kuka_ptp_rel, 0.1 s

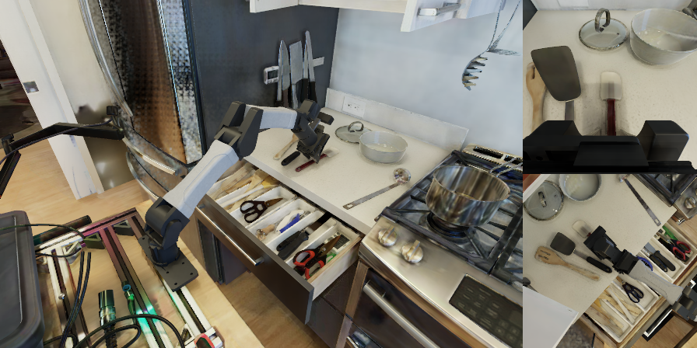R joints 7 154 135 -29 5 5, 637 72 14, 68 0 -74, 0 -100 0, 39. Camera -133 -518 601, 54 62 -57, 75 -66 -1

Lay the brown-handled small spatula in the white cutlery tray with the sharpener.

GRIP(0.0)
